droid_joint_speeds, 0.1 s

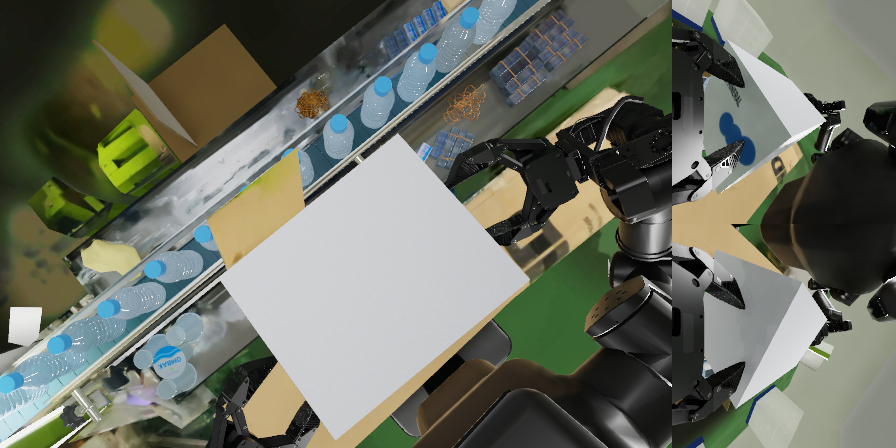R joints 16 -30 -45 -151 -28 27 89, 265 -176 529, 24 90 -38, 90 -6 43, 95. L joints 13 33 36 -157 25 24 -84, 255 115 530, 18 -91 -37, -85 5 -53, 95. Camera 353 -33 1082, 3 -3 -100, -68 -74 0

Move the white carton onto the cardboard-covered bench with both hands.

[0.79, 0.13, 0.00, 0.09, 0.02, -0.69, -0.09, 0.00, 0.83, -0.20, 0.11, -0.07, -0.17, -0.53, 0.03, 0.00]
